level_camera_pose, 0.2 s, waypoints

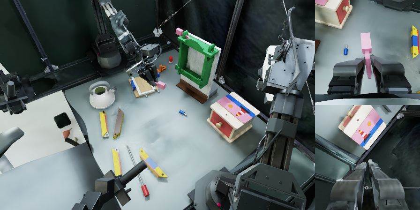R 303 436 443, 17 89 42, 17 -45 88, 0. L -14 594 630, 54 69 -48, -62 -6 -78, 7. Camera 794, -1 76 65, 100 1 0
R576609361517589542517455588000 L496649407554569452438494422007

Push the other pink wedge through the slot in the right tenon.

L494650407553569451441488420000
